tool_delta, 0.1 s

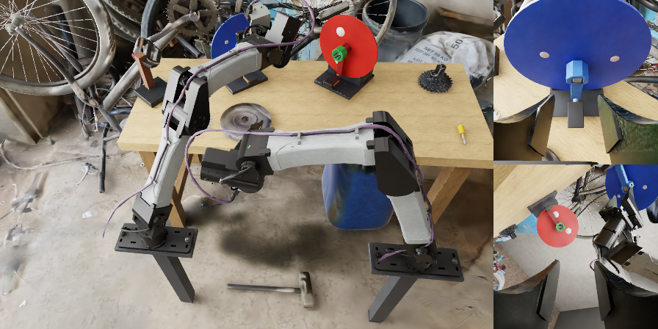R 12 635 605, 11 42 90, -79 -52 34, 45. L -34 637 947, -48 24 85, 87 0 49, 57. Camera 1332, -5 78 62, 100 6 0

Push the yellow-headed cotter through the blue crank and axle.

R467444529516496530501 L500500500500500500501
